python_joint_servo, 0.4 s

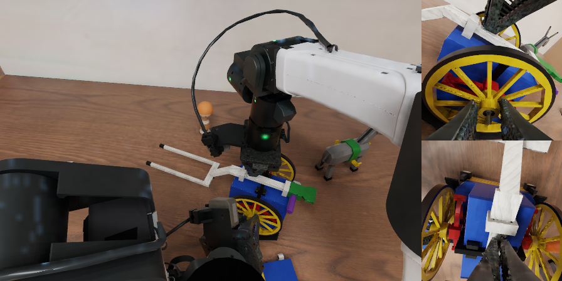R joints 29 113 96 -72 -1 -59, 331 -65 130, 1 0 -100, 100 -4 1, 0. L joints -67 114 24 72 -42 -45, 243 -60 83, 88 -42 -22, -26 -81 53, 19. Camera -25 2 567, 70 4 -71, 9 -100 3
right.servo_j([0.514, 1.981, 1.683, -1.261, -0.012, -1.026])
right.gripper.move(0.000)
left.servo_j([-1.177, 1.985, 0.424, 1.257, -0.733, -0.790])
left.gripper.move(0.019)

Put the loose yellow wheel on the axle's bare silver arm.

right.servo_j([0.519, 1.981, 1.631, -1.252, -0.006, -1.021])
left.servo_j([-1.176, 1.999, 0.434, 1.272, -0.754, -0.771])
left.gripper.move(0.002)
